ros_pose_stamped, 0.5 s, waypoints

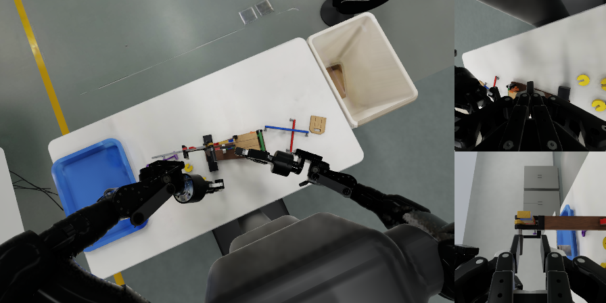R 305 -15 206, 58 82 1, 1 0 -100, 26. L 218 83 209, -19 -48 -86, 10 86 -50, 0. Camera 235 51 926, 11 -4 -99, -33 -94 0
right_pose: {position: {x: 0.3050, y: -0.0149, z: 0.2063}, orientation: {x: -0.672, y: 0.213, z: -0.216, w: 0.676}}
right_gripper: {position: 0.0261}
left_pose: {position: {x: 0.2179, y: 0.0833, z: 0.2092}, orientation: {x: -0.073, y: -0.961, z: 0.254, w: 0.080}}
left_gripper: {position: 0.0000}

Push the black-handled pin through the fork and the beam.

right_pose: {position: {x: 0.3047, y: -0.0147, z: 0.2063}, orientation: {x: -0.670, y: 0.213, z: -0.216, w: 0.677}}
right_gripper: {position: 0.0269}
left_pose: {position: {x: 0.2455, y: 0.0802, z: 0.2328}, orientation: {x: -0.071, y: -0.961, z: 0.255, w: 0.078}}
